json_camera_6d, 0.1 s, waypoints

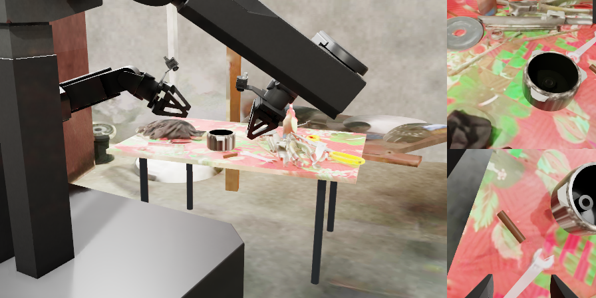R 69 -44 1181, -54 73 41, 6 -45 89, 40. L -104 -105 1296, 86 49 12, -1 26 -97, 99. Camera 361, 1 -96 -28
{"right": {"position": [0.069, -0.044, 1.181], "rotation": [-0.837, -0.510, -0.198, 0.063, -0.450, 0.891], "gripper": 0.040}, "left": {"position": [-0.104, -0.105, 1.296], "rotation": [0.506, -0.831, -0.230, -0.011, 0.261, -0.965], "gripper": 0.099}}

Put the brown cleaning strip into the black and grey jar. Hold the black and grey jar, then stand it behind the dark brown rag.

{"right": {"position": [0.060, -0.042, 1.188], "rotation": [-0.850, -0.431, -0.303, -0.121, -0.400, 0.908], "gripper": 0.040}, "left": {"position": [-0.088, -0.097, 1.294], "rotation": [0.531, -0.797, -0.288, -0.124, 0.263, -0.957], "gripper": 0.099}}
